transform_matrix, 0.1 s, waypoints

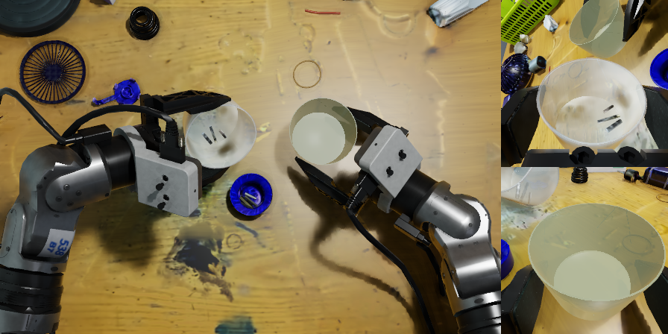R 277 -86 32, 62 72 -30, 76 -65 1, 67. L 279 26 80, 26 -86 -44, -78 8 -62, 72. Camera 153 6 707, 14 -1 -99, -7 -100 0
right matrix: 0.191 0.759 0.622 0.277 0.238 -0.651 0.721 -0.086 0.952 0.010 -0.305 0.032; gripper: 0.067
left matrix: -0.565 -0.782 0.262 0.279 -0.507 0.079 -0.858 0.026 0.651 -0.618 -0.441 0.080; gripper: 0.072

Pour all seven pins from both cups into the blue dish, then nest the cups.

right matrix: 0.202 0.749 0.631 0.280 0.215 -0.663 0.717 -0.088 0.956 -0.009 -0.295 0.016; gripper: 0.064
left matrix: -0.761 -0.621 0.188 0.271 -0.462 0.315 -0.829 0.009 0.456 -0.718 -0.526 0.079; gripper: 0.070
